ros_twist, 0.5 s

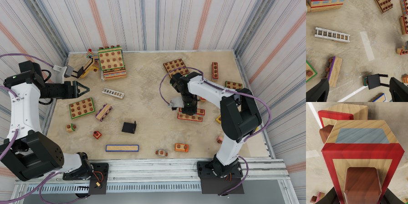R 271 -200 63, -4 -27 -96, 98 -19 1, 31. L 296 298 236, 44 -59 -68, -27 -81 52, 69. Camera -113 -6 845, 49 0 -87, -2 -100 -1

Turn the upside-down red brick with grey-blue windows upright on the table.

right_twist: {linear: {x: -0.004, y: -0.005, z: -0.001}, angular: {x: 0.00, y: 0.00, z: 0.00}}
right_gripper: {position: 0.000}
left_twist: {linear: {x: 0.000, y: 0.000, z: 0.000}, angular: {x: 0.00, y: 0.00, z: 0.00}}
left_gripper: {position: 0.070}
